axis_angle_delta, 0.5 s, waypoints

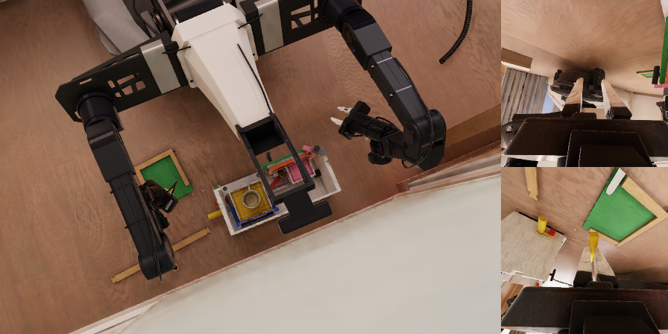R 117 -289 138, -7 31 -95, -87 -48 -10, 5. L 117 271 196, -66 -30 -69, 54 -83 -15, 29. Camera 328 -115 1494, -13 6 -99, 42 91 0

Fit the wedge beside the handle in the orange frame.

right position: -1.8 12.0 4.4; rotation: 0.43 -0.22 0.88 32.6; gripper: 0.0
left position: -3.2 -3.3 -1.7; rotation: 0.27 0.79 0.54 33.1; gripper: 2.9
